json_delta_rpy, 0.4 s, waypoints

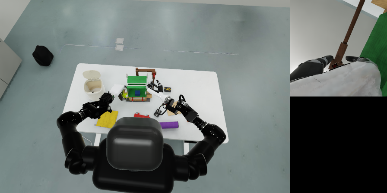R 534 -82 162, 99 1 -13, -5 93 -36, 26, tips -25 136 200, -32 178 214, -39 127 163, -60 130 156, -82 134 150. L 512 125 11, 9 -56 -82, 98 -11 18, 61, tips 27 98 188, 28 194 198, 37 127 148, 58 132 141, 79 136 135. Camera -81 -48 1099, 47 2 -88, 4 -100 -1

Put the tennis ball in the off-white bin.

{"right": {"grip": 0.33, "thumb": {"thumb_x": 0.1, "thumb_y": 0.6, "thumb_z": -0.3}, "index": {"index_x": 0.0, "index_y": -0.2, "index_z": 0.0}}, "left": {"position": {"x": -3.5, "y": 25.1, "z": -2.5}, "rotation": {"roll": 0.2, "pitch": 0.6, "yaw": -0.2}, "grip": 0.55, "thumb": {"thumb_x": 0.0, "thumb_y": -0.1, "thumb_z": 0.0}}}
